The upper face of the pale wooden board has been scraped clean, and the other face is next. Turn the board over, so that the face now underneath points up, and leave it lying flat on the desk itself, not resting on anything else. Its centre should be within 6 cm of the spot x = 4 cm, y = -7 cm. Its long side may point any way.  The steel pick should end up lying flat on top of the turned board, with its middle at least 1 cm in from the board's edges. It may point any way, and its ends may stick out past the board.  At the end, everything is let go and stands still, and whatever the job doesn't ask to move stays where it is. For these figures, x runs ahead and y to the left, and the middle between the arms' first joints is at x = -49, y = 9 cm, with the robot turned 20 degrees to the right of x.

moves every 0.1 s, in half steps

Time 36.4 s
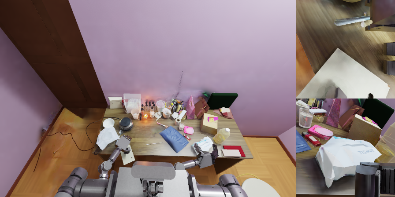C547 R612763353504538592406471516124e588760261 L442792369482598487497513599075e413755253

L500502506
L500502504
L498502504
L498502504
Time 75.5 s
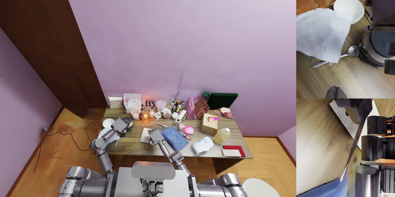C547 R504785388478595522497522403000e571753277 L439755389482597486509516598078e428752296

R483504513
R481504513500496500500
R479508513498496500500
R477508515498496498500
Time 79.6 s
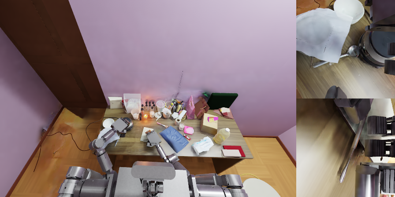C547 R499797390477594526495526404007e567746289 L439755389482597486509516598078e428752296

R500504500500500500492
R500506500500500500492
R502504500
hold
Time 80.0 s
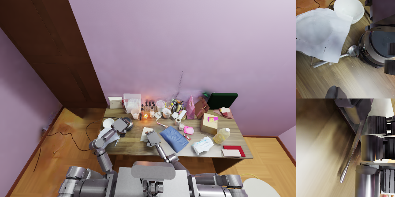C547 R499797390477594527494526404000e567746290 L439755389482597486509516598078e428752296

hold
hold
R500492500
R500480500
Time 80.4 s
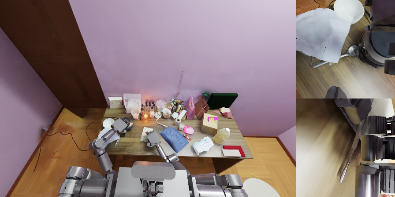C547 R499797390478594526494525403000e567747288 L439755389482597486509516598078e428752296

R502488496
R498486500
R496482502498498498500
R491486510496494498500e515504513
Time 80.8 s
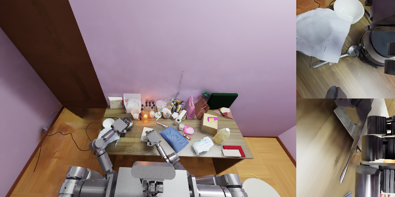C547 R499794390478594525496524403000e567748285 L439755389482597486509516598078e428752296

R483496519494490498500
R489502515494492500500
R491502514496494498500
R487506517496492498500
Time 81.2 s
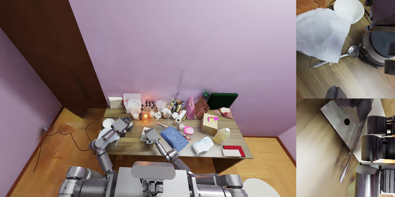C547 R496794393478596519502520402000e570747292 L439755389482597486509516598078e428752296

R493508512
R498512504
R500508500
hold
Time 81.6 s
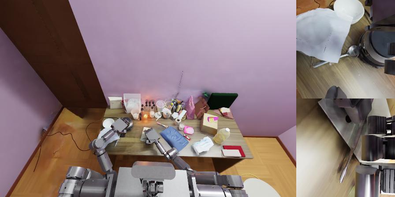C547 R496796394478596518504519402000e570745296 L439755389482597486509516598078e428752296

R500496502500500500514
R500494500500500500509
R500490500500500500512
R500490498500500500508
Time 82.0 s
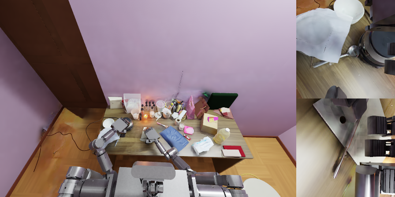C547 R495794394478596519504520402013e570746295 L439755389482597486509516598078e428752296

R500482500500500500514
R500476500500500500511
R500486500500500500505
R502486498500500500514
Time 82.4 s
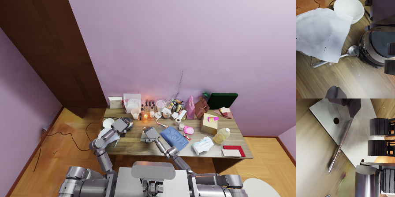C547 R495790394478596519504520402028e571748292 L439755389482597486509516598078e428752296

R504476496500500500514
R504472496500500500507
R504474496
R504474496
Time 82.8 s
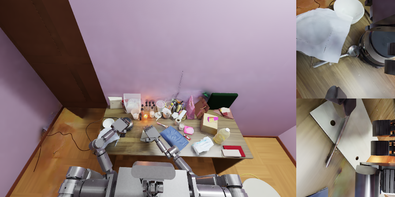C547 R496784393478596519504520402036e573750289 L439755389482597486509516598078e428752296

R504474496
R502480498
R508484492500496500500
R515484485
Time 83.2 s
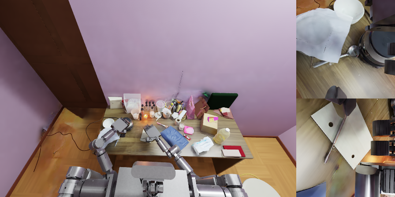C547 R497780392477596519505520402037e576752288 L439755389482597486509516598078e428752296

R519486485500496500500
R517486483
R517486483500496498500
R515486483
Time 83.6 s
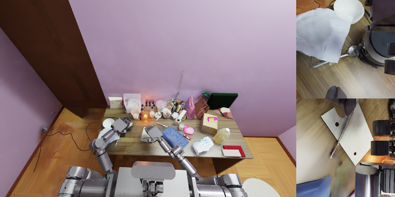C547 R501776389477596518508520402037e582755286 L439755389482597486509516598078e428752296

R517486485500496500500
R517486483
R519488483500496500500
R517488483500494500500e542506504
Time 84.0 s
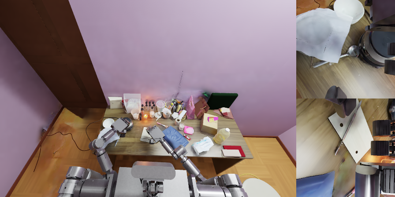C547 R504774385476596517511520403037e589756286 L439755389482597486509516598078e428752296

R519488483
R519486483500496498500
R519486481e545502510
R519490481500496500500
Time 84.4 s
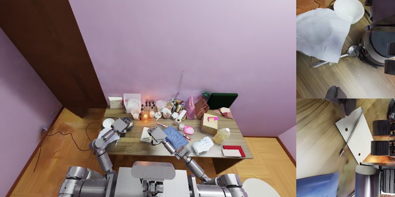C547 R507770381474595515514519403037e597757286 L439755389482597486509516598078e428752296

R524490491506498494500
R517488485500496498500
R517486483
R519488485500496500500
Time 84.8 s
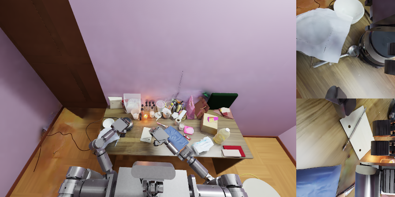C547 R511768378475596515516520403037e604757287 L439755389482597486509516598078e428752296

R517486483500494500500e543494510
R519488483
R519486485502496498500
R517488483
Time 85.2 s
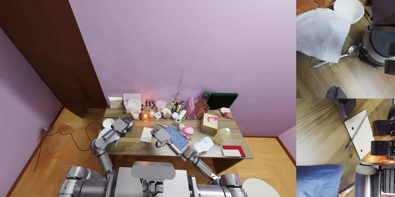C547 R515765375475596515519520404037e611756288 L439755389482597486509516598078e428752296

R517490483500496500500
R510492492e527492511
Re512494509
hold
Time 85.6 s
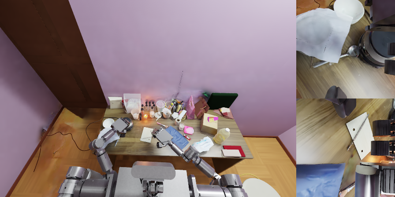C547 R516763373474596514521520404037e615755289 L439755389482597486509516598078e428752296

hold
hold
hold
hold
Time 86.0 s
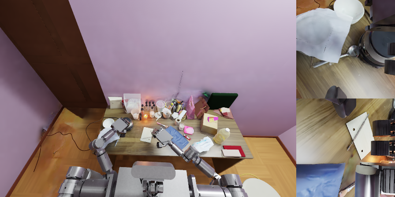C547 R516763373474596514521520404037e615755289 L439755389482597486509516598078e428752296

hold
hold
hold
hold
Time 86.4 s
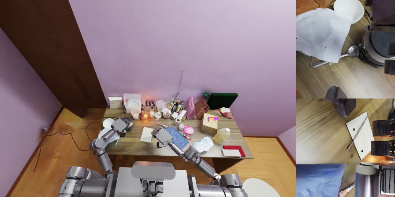C547 R516763373474596514521520404037e615755289 L439755389482597486509516598078e428752296

hold
hold
hold
hold
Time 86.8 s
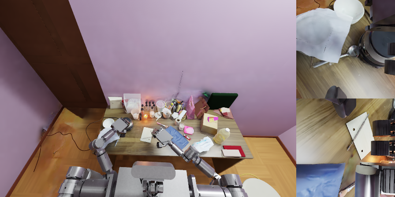C547 R516763373474596514521520404037e615755289 L439755389482597486509516598078e428752296

done
